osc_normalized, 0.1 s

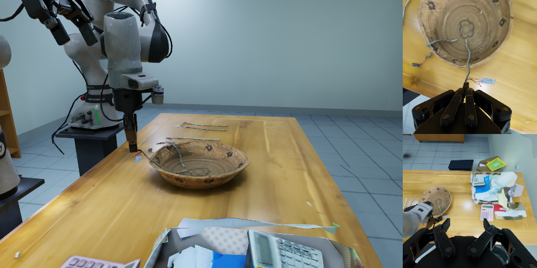R 342 -362 387, 44 -2 -90, 0 -100 2, 89. L 327 -138 105, 1 4 -100, 35 -93 -3, 4. Camera 646 -858 391, -16 94 -31, 99 17 0

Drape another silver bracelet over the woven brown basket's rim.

[0.000, 0.000, 0.000, 0.000, 0.000, 0.000, -1.00, -0.017, -0.006, -0.021, 0.001, -0.003, -0.001, 0.99]
